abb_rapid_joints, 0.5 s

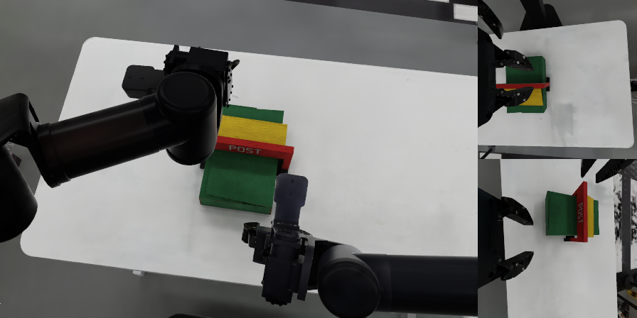R joints -54 -32 102 -117 -111 -11 -82, 316 -26 110, 38 -2 -92, -4 -100 0, 70. L joints -65 28 -81 -90 162 -59 80, 482 135 168, 0 0 -100, 100 -4 0, 43. Camera 141 28 926, 37 4 -93, 12 -99 0
T_ROB_R: MoveAbsJ [-53.7,-32.0,101.6,-117.0,-110.9,-10.9,-81.8], vmax, fine, tool0;
T_ROB_R: g_MoveTo 69.8;
T_ROB_L: MoveAbsJ [-64.9,28.4,-81.2,-90.4,161.6,-59.1,79.9], vmax, fine, tool0;
T_ROB_L: g_MoveTo 42.6;

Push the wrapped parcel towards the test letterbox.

T_ROB_R: MoveAbsJ [-55.4,-31.9,103.5,-117.6,-112.0,-12.1,-81.5], vmax, fine, tool0;
T_ROB_R: g_MoveTo 70.1;
T_ROB_L: MoveAbsJ [-65.0,28.7,-81.1,-90.6,161.6,-59.1,80.0], vmax, fine, tool0;
T_ROB_L: g_MoveTo 43.5;
